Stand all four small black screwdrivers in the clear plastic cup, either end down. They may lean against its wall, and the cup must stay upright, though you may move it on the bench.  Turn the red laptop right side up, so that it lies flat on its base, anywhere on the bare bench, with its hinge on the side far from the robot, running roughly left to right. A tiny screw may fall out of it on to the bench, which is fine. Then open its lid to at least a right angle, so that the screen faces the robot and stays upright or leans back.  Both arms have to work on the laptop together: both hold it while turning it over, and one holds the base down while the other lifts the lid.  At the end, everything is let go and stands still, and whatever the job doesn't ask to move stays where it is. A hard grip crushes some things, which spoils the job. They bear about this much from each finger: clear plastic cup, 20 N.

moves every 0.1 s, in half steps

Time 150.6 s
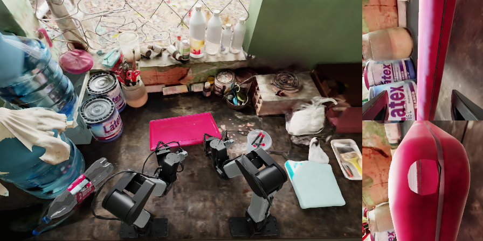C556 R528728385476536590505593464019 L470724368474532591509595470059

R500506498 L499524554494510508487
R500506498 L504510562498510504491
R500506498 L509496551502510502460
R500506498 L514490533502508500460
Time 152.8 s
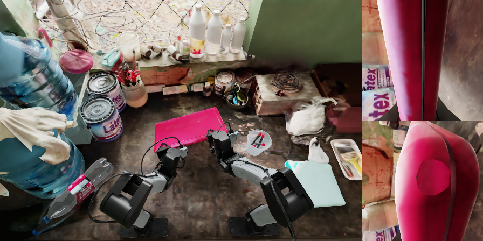C556 R533712381482545587526588460019 L474724370480540590526590466019

R500354496527484458490 L542432495523488455490
R496356496526484460490 L540430496525488455490
R494354494529482456490 L544432495525488451490
R492348492529482454490 L551430493525486449490
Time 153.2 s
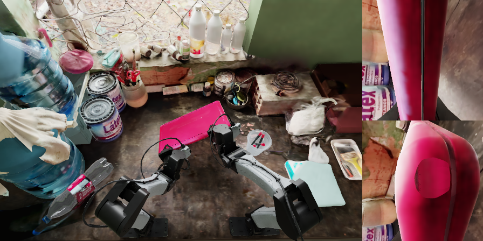C556 R534700380486547587544582463019 L479722366484542589544584469019

R490368491528484462490 L542432499525488457490
R491364487529482458490 L550432499525488455490
R489358485527482454490 L556430497525486451490
R487348479527480446490 L570428494525486443490
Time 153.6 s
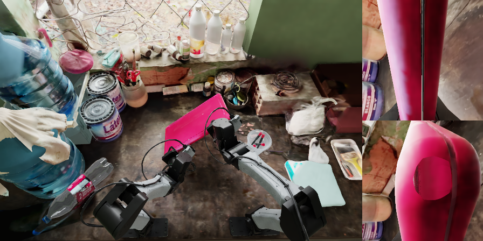C556 R534689379490548587561572468019 L485721363487542590561575474019

R485348475529480444490 L577428493526486439490
R482356473527480444490 L579430493526484439490
R482364471525480443490 L580430495524484439490
R480370473526482441490 L584430497524484439490
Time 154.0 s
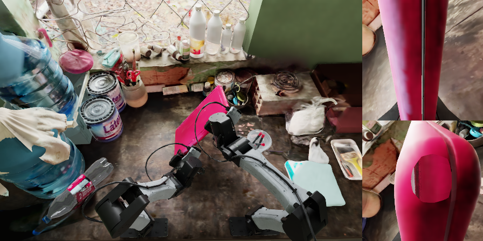C556 R533676376497547588580554474019 L496721359493542590580556480019

R476378472523480443490 L584430501524484439490
R467388478521480443490 L580432505522482441490
R463398482521480443490 L576432509521480443490
R457408485519480445490 L571432514519480443490
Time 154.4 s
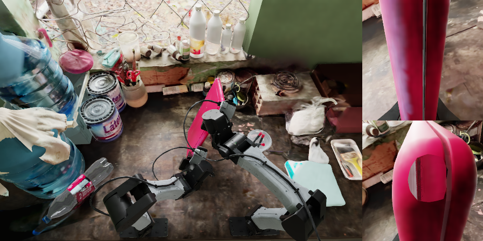C556 R530668375503545589593531482019 L508721357500542591594532485019

R455416487517482445490 L569432516519480445490
R455424487515482445490 L573432518517482443490
R459432488515484443490 L577432521517484443490
R461440488513486443490 L579432521517486443490
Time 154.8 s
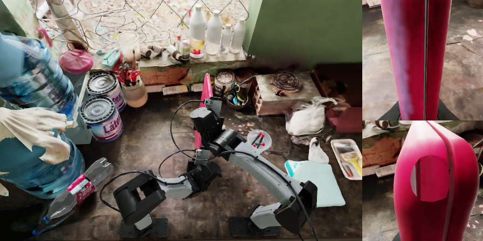C556 R523665375506543590599506491019 L516722356502541591600507495018

R463446488514488441490 L583432521516488441490
R465454488512488441490 L583430517514490441490
R469460488508490440490 L585428515512490441490
R473468490504490440490 L587424511508492440490
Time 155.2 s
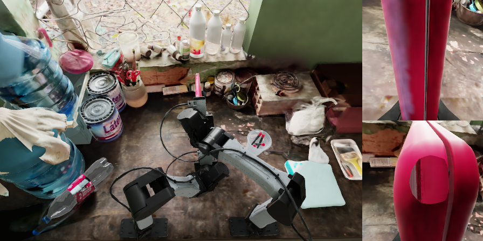C556 R516666376510543590598481498019 L526722357506541591598481502018

R478472493502492440490 L590420507504492440490
R480488495499490442490 L588426503499490442490
R482504495498490440490 L590434499498490440490
R490516493497492444490 L586442499497492444490
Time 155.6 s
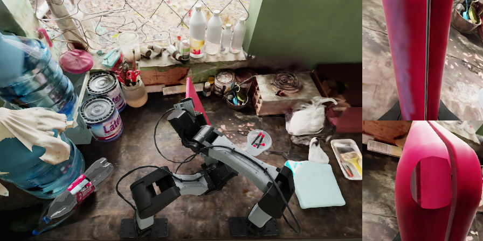C556 R510670377511545588591460509019 L534721356507544590591460512019

R500524496497496448490 L582450499497496448490
R512526499499500454490 L578454497499502454490
R520526501501504458490 L578458497499506458490
R526520502502508464490 L570458494498508466490
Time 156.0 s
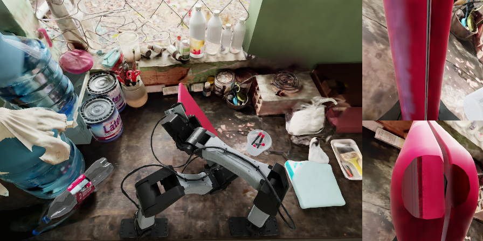C556 R505674375510547587584449518019 L537721356506544589583448520019

R532520502502510466490 L570460494498510470490
R536518504502512468490 L569464492498512472490
R540522506502514470490 L569466490498514474490
R542522508504514472490 L569468490496514474490
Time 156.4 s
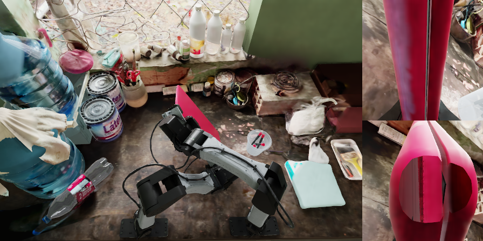C556 R503676375510548587581445521018 L538721356506545589580445522019

R544526509502514472490 L571470488496516474490
R546530509502514470490 L573472488494516474490
R546530509502516470490 L571474486494516474490
R547530511502516472490 L571474486495518476490
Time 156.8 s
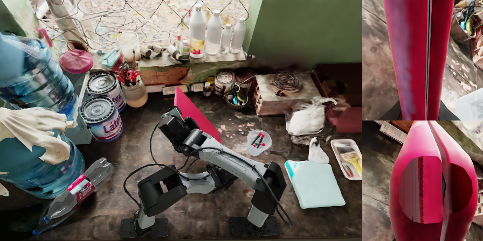C556 R503677375510549587579443523018 L539721356506545589578443524019

R549526511502516474490 L569474486495518478490
R551524511502518474490 L567474486495520478532
R551524511501518476490 L567474486495520478532
R551522513503518476490 L561476486497518484523
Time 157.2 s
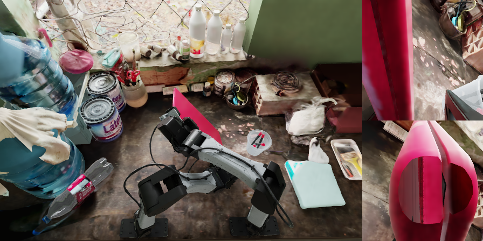C556 R502678374508550586577441527018 L544719357513545588575437521049

R553518513507522480490 L533488486498510494500
R557516515507526482490 L529490488498510494500
R561514516509528485490 L525490487498508496500
R561512518511528487490 L525490487498508496500
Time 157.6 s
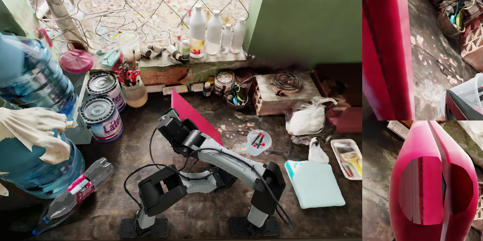C556 R501679374507551586574440529019 L545719356514546588575437521050

R561512518511528487490 L525490487498508496500
R563512518509530487490 L523490487500508494500
R565510520511532489490 L521490489500506494500
R565508520511532489490 L519492489500506496500
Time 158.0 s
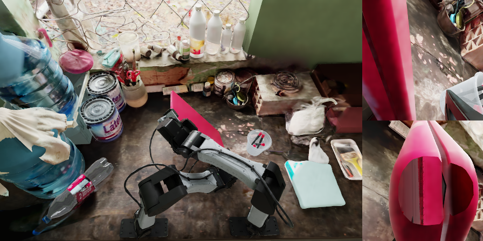C556 R500679373506551586573439530019 L545719356514546588575437521050

R565506520511532491490 L521492489500506496500
R565506520511532491490 L521490489500506496500
R565506522511532491490 L521490489500506496500
R565506522511532491490 L514478463500506494500
R565506520511532491490 L508464436500506494500
R565506520511532491490 L502458436500504494500
R565506522513532491490 L467450446504494492500
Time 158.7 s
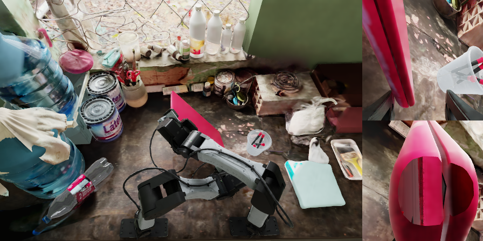C556 R501680373507551586573439530019 L550719346522550584577438517050

R563506522513532491490 L441452452508488492500
R565508520511532489490 L434466466508486496500
R563508520511530489490 L403498488506488500500
R563508520511530489490 L379522507502494504500
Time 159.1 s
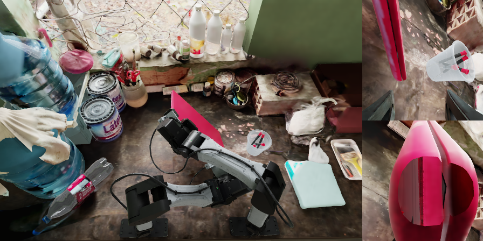C556 R501679373507551586574439529019 L547713338529548583572432515050

R563508520511530489490 L367528508498500504500
R563508520511530489490 L369526510496504506505
R563508520511530489490 L373532506496508508505
R563508520509530488490 L378540503494512508500
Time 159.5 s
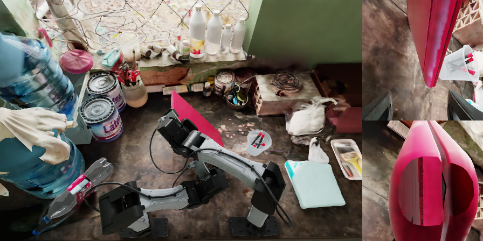C556 R501679373507550586574439529019 L531714337537550578568428513054

R563508520509530488490 L380544501493514510500
R561508522511528489490 L382546497491514510500
R561508522511528489490 L386546493492516508500
R563508520509530488490 L386550491492518508505
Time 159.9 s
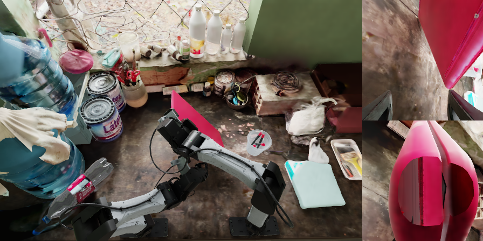C556 R501679373507550586574439529019 L516716338546551573566426510055

R563510520509528488490 L389558487489520509505
R561508520511528489490 L395562484487520509500
R561508520511528489490 L401558482485524509500
R563508520509528488490 L403556482484526507500
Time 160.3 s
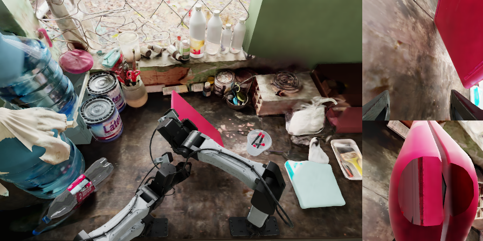C556 R501679373507550586574439529019 L499719339551555566566425511059

R563510520509528488490 L419550481486528505500
R548526509511524481490 L427548476484532501500
R532544500512518471490 L427544476484534499500
R524552495510516467490 L433528480490532497500
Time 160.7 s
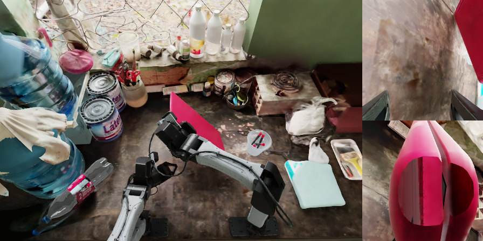C556 R499682371508548587571436529019 L484725338557562554565426515059

R519564491510512461490 L439512488496536496500
R515572487510508459490 L434506492502536496500
R517574487510508459490 L432506498506532496500
R521576487510508459490 L428510496508532498500
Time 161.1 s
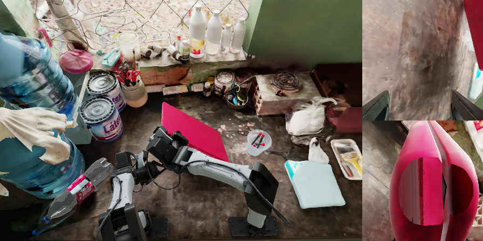C556 R491691364507545589556425534019 L473726337568562538561423518059

R525578489512508463490 L424508497510532501500
R531574492512510465490 L422512497510530505500
R534574494512512467490 L438508500508528506500
R536576494514512467490 L452500501502524506500
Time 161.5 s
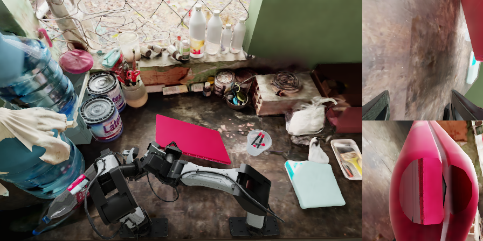C556 R486703357505541591538415537019 L462725340575559530558420511059

R538576494516512469490 L460496500496520508500
R543578493516512471490 L458498497488518505500
R546578495516512471490 L458498493480516505500
R548570499513512477490 L460504492480516505500
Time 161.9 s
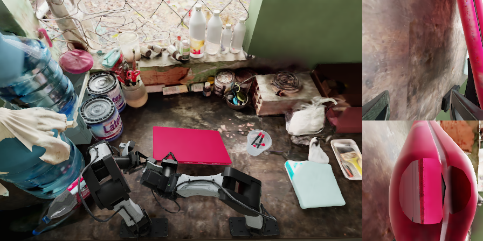C556 R483715350504537593519408536019 L457721344579558521558419509059

R552572497515512477490 L471510484486510507500
R554572497515512479490 L481516477490506507500
R556562503517514483490 L488516469488504505500
R556560503517514485490 L490514469488502503500
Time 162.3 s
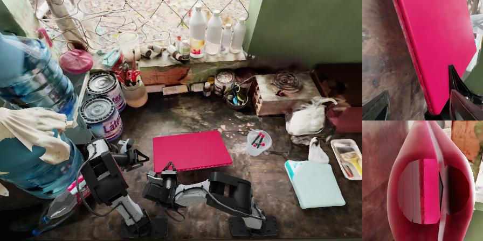C556 R484728344502534594499406534019 L455721345578560518559420507059

R556558503517514489490 L492514469488502503500
R555546511504516500514 L492514469488502503500
R555542517490518503514 L496514474490502501500
R549540521477516509525 L499512480492502502500
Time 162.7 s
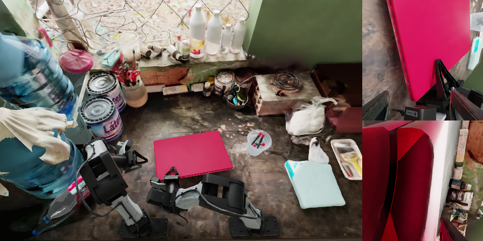C556 R487740342502542591494410542035 L453722343577562516561421509059

R539514524483518513513 L503510484492500500500
R528490532483520515511 L505506488494500498500
R524488535475518515506 L504502494
R522496535465516514508
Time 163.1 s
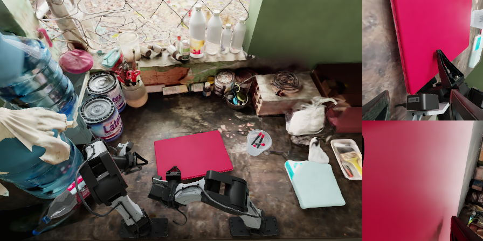C556 R488742342504556583498417556051 L453723342577562514561421511059

R522504535459514512505
R521510523455512509500
R521514511453512509500
R520512497465512508500
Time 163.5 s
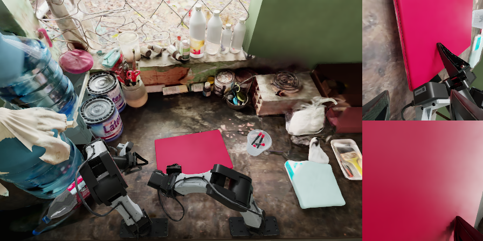C556 R489742344505572569500431572056 L453723342577562514561421511059

R519512487473510508500
R519510479477512509500
R520512469475512511500
R516512461475512513500
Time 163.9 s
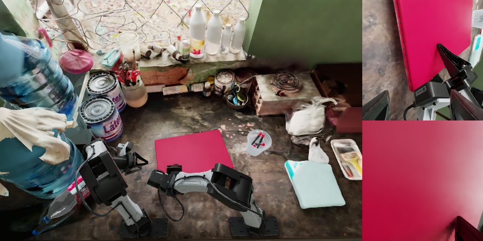C556 R490742343506575566498434575058 L453723342577562514561421511059

R515514455475512513500
R513510447475514513500
R510508440477514515500
R504506440481514519500
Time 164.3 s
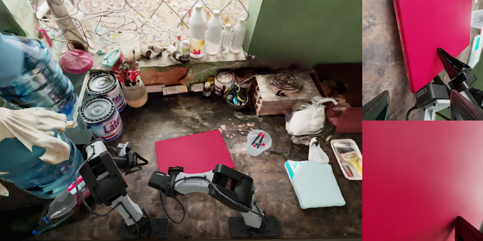C556 R492743340509578562498437578057 L454723342578562514561421511059

R499504446483512519500
R497502448485508517500
R495498454489504513500
R497498458493502510500
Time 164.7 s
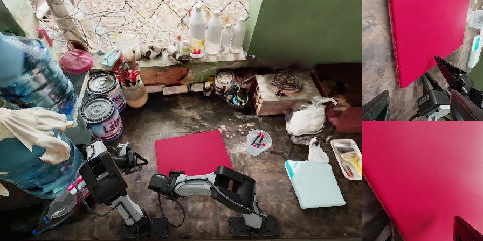C556 R492743334507582557506443582055 L454723342578561514560421511059

R498496462496502506500
R504496470
R503494478
R501494484
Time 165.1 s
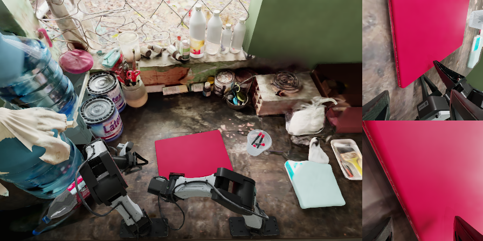C556 R492743332507582556507443582055 L454723342578561514560421511059

R501494484
R501494486
R501494486
R503496488
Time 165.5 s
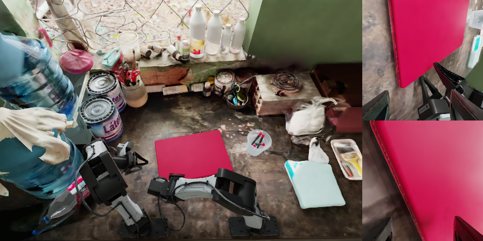C556 R492743330506583556507444582055 L454723342578561514560421511059

R502498494
hold
hold
hold
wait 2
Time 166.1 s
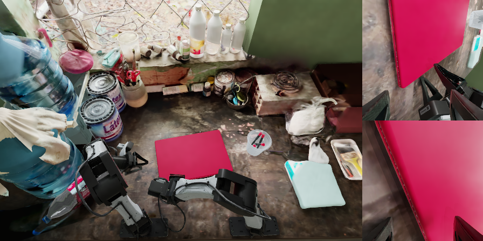C556 R492743330506583556507444582055 L454723342578561514560421511059

R507472490500498502460 L508508492
R513444479500498504460 L515516485500500498500
R509440481500498506465 L515516487
R526462498499498516484 L515512491504500498500
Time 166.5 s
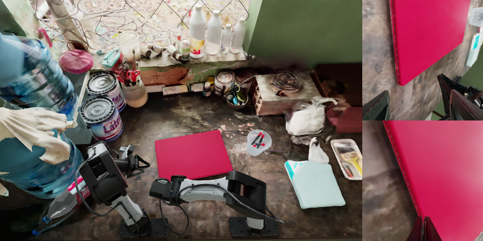C556 R494735327504583556507444582002 L456725339579560513558420514059

R553490513497496520500 L515510491508500498500
R569502518495492518500 L517510491508500498500
R574504529495490516500 L517508491508502500500
R574506529493486516500 L516508493510502501500
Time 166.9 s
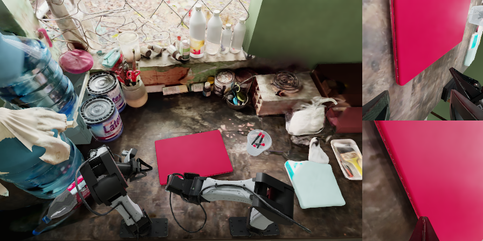C556 R506733330491583555515446583000 L459729336581558513556418515059

R577510525493484514500 L517508491510502501500
R575510523493482514500 L517506491512502501500
R573512522493480516500 L517506491512502501500
R571512520493478516500 L516506493514504501500
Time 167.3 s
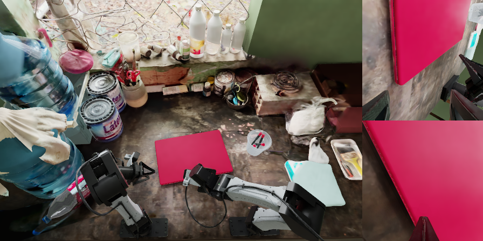C556 R520734335481582554521450584000 L462731333582555513553417516059

R569510518493476518500 L518508493514504501500
R565510516493474518500 L518508493514504503500
R561510516493472520500 L519508491512504501500
R557508515493470522500 L516508495512502503500
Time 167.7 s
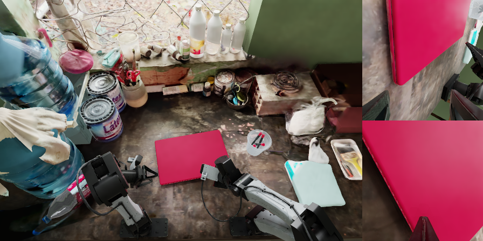C556 R536735339471581551525455586000 L465734331583554514552416515059

R555506513495468524500 L514512497512502503500
R551502513496468526500 L514512497510502501500
R551502511498466528500 L512514499510502501500
R551502511498464528500 L512518499508502500500
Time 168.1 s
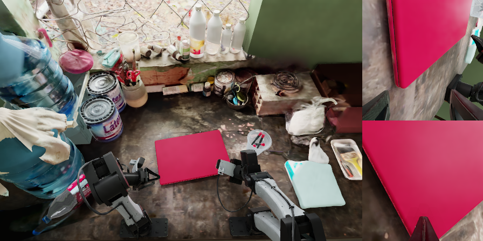C556 R550737342460580546528463589000 L467737329583553515552415512059

R549496515502464530500 L514520499506502500500
R544484529510466531500 L514524499
R540476538516468529500 L510524503
R534480536519472525500 L508522502
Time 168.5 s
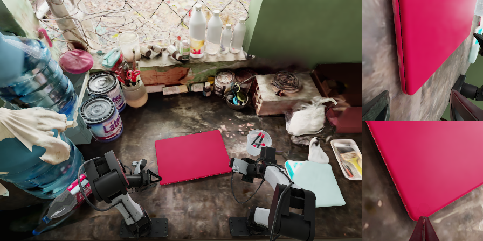C556 R559739343446575537525473593000 L469741329583553515552415511059

R528482532519476519500 L506518504
R518494527519482513500 L506510504
R511502525517488509500 L504508500
R507510518512492507500 L502508498
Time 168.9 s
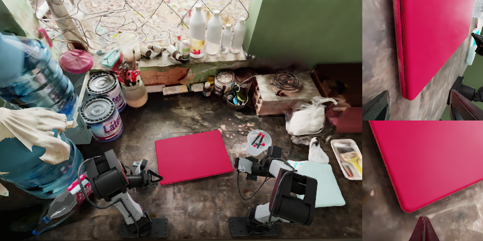C556 R562739345439571536521470593000 L470742329584551516550414512059

R507510516510494505500 L500508498
R505512514508496504500 L500510498
R505514512506498504500 L500510498502504504500
R506516508504498506500 L500508496
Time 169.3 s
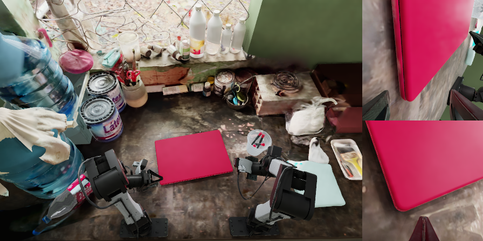C556 R563741346439570537519468593000 L470742330584551517550414511059

R504516504502498506500 L498508496
R504512504504500506500 L498508496
R502506504504500504500 L498508496
R500506502502500506500 L498508496
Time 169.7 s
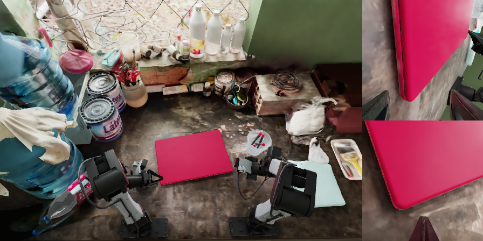C556 R563743347439570537519467593000 L470742330585551517550414511059

R500504500502498506500 L498508496
R502504502502498506500 L498508496
L498508496
L498508496
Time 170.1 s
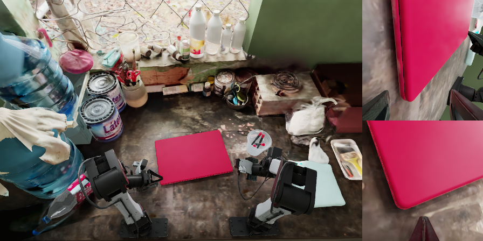C556 R563743346437569537519468593000 L470742330585551517550414511059

R500498504 L498508496
R502498504 L498508496
R502498504 L498508496
R502500504 L498508496
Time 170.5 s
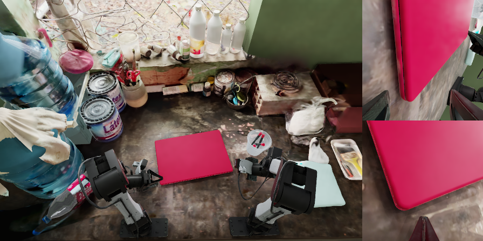C556 R563743347436568537519467593000 L470742330585551517550414511059

R502498504 L498508496
R502498504 L498508496
R502498504 L498508496
R502498504 L498508496
R502498504 L498508496
L498508496
L498508496
L498508496
L498508496
R494504500 L500494498
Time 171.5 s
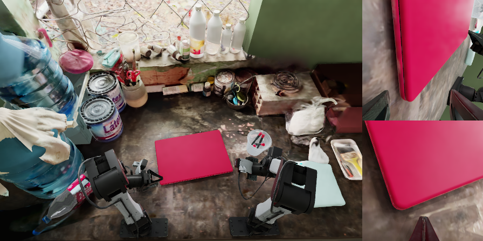C556 R563743347437568538519467592000 L470742330585551517550414511059

R486508499 L502482500500504504500
R482510497 L502474504502504506500
R477514489492502502500 L499468510502502506500
R479516481490504503500 L497470516506500504500
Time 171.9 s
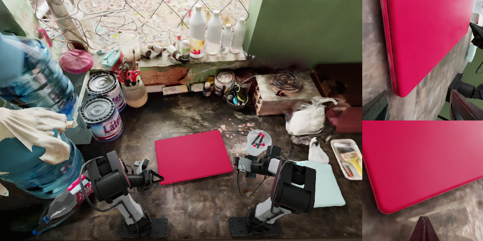C556 R562743350437567540519463591000 L471740328584552513551415512059

R481522477488504503500 L497478518506498502500
R485524477490504501500 L497484520508498502500
R485524479490502501500 L497484520508498502500
R487528477488502501500 L497486520510498503500
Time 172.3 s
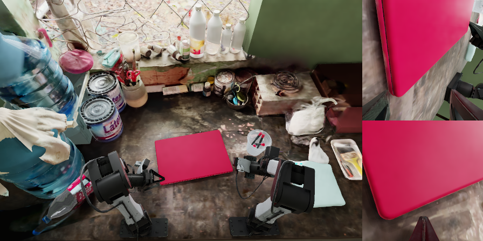C556 R562744350438566541520463591000 L472740328584552512551415513059

R491530477488500501500 L497488520510498503500
R491532477490500501500 L499488520510498503500
R493526478490500501500 L499486518510498503500
R491520477492500502500 L497484516508496500500
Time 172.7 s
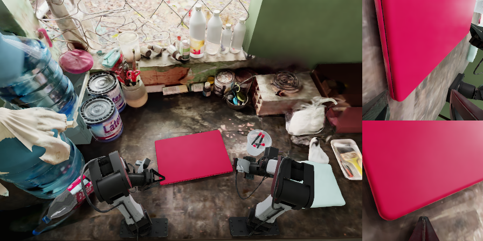C556 R562746350437567540520464591000 L472740329584553512552415512059

R491516477492500500500 L497484514508496500500
R491516477492500500500 L497484512508496500500
R491516477492500500500 L497484512508498500500
R491516477492500500500 L497486510506498498500
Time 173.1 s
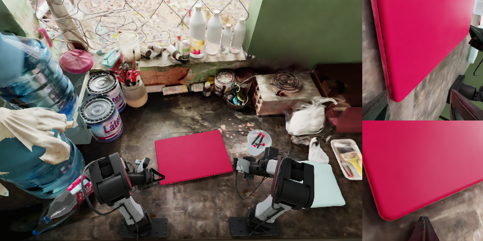C556 R561746350437566541520463591000 L472739330583554514553416511059

R493516478492500500500 L500492508
R495516480490500499500 L500494506
R495516480490502499500 L498494506
R497514484492502498500 L498496504
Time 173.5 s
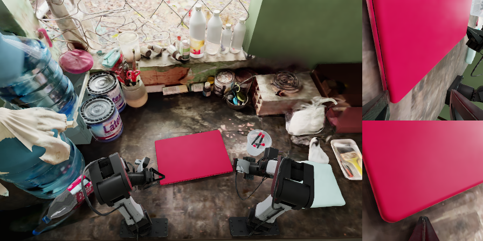C556 R561746350436566541520463591000 L472738330584553515551415511059

R497514484492502498500 L498498504
R499514484490502497500 L498498506
R499514484490502497500 L498498504
R499514484490502497500 L498500504
